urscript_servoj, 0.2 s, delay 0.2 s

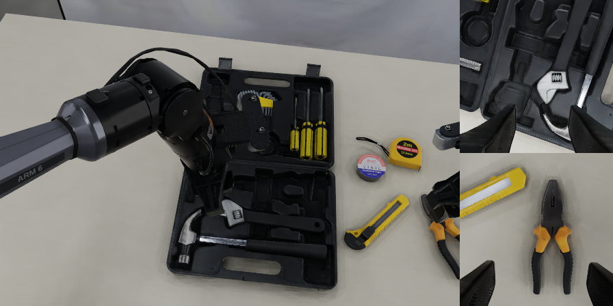R joints -10 106 -69 2 59 -30, 335 -304 98, 0 2 -100, 42 -91 -2, 70. L joints -38 97 -73 -5 56 39, 299 63 165, 19 -21 -96, -94 -32 -11, 42. Camera -7 -2 715, 52 9 -85, 17 -99 0
servoj([-0.1829, 1.8534, -1.2082, 0.0279, 1.0382, -0.5158]) # right
rq_move(74) # right
servoj([-0.6662, 1.6954, -1.2782, -0.0828, 0.9733, 0.6792]) # left
rq_move(147) # left

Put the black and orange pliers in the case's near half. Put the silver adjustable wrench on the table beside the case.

servoj([-0.1878, 1.8687, -1.2208, 0.0096, 1.0501, -0.5153]) # right
servoj([-0.7439, 1.8969, -1.4471, -0.1021, 1.0704, 0.7707]) # left
